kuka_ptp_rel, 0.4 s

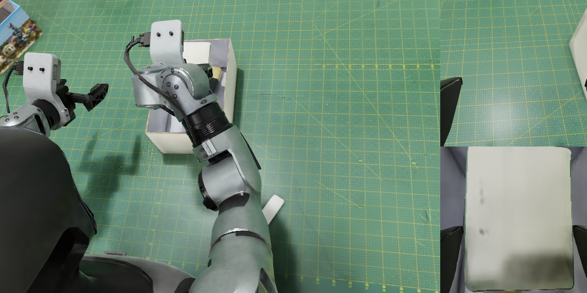R joints -79 -1 11 26 75 62 -70, 400 8 123, 67 2 -74, 4 -100 0, 72. L joints -39 49 8 -21 -87 70 44, 357 188 148, 84 -9 -54, -11 -99 0, 81. Camera 8 -199 694, 39 20 -90, 11 -98 -17

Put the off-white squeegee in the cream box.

R: PTP_REL {A1 1.19, A2 0.12, A3 1.53, A4 1.15, A5 -2.24, A6 -1.77, A7 2.85}
R: GRIP(55.1)
L: PTP_REL {A1 0.01, A2 0.05, A3 0.06, A4 0.00, A5 -0.03, A6 -0.11, A7 0.04}
L: GRIP(81.5)
